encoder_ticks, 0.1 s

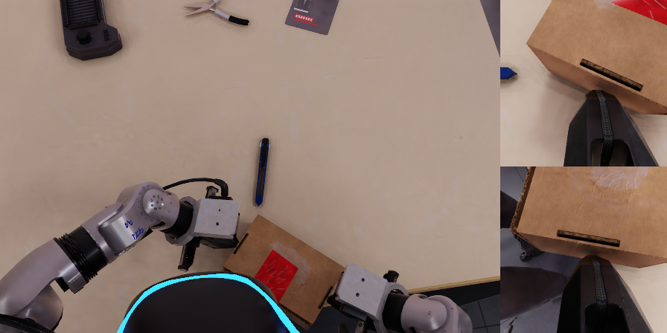R joints 32 -47 -19 -42 15 28 57, 141 -165 37, 34 60 -72, 86 -51 -2, 0. L joints -68 39 -65 7 -27 20 -54, 246 -29 35, -19 -66 -73, -96 28 0, 0. Camera 30 -26 815, 40 -5 -92, -13 -99 0
2413,1508,1833,1572,2213,2363,2691,0,1280,2490,1314,2127,1737,2279,1430,0

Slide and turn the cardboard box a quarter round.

2290,1471,1930,1560,2209,2421,2679,0,1317,2571,1327,2083,1729,2217,1398,0
